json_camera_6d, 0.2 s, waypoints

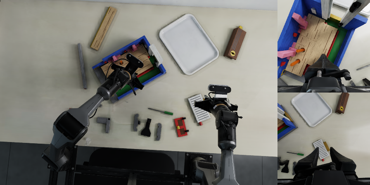R 301 32 1165, 3 -27 96, 100 9 0, 37. L -33 -79 1275, 19 -13 97, 79 60 -7, 0. Camera 1315, 0 -14 -99
{"right": {"position": [0.301, 0.032, 1.165], "rotation": [0.090, -0.959, -0.268, 0.996, 0.095, -0.004], "gripper": 0.037}, "left": {"position": [-0.033, -0.079, 1.275], "rotation": [0.576, -0.786, -0.223, 0.794, 0.603, -0.075], "gripper": 0.000}}

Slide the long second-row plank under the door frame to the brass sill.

{"right": {"position": [0.301, 0.032, 1.165], "rotation": [0.091, -0.959, -0.269, 0.995, 0.095, -0.003], "gripper": 0.038}, "left": {"position": [-0.068, -0.076, 1.265], "rotation": [0.107, -0.994, -0.009, 0.972, 0.107, -0.211], "gripper": 0.000}}
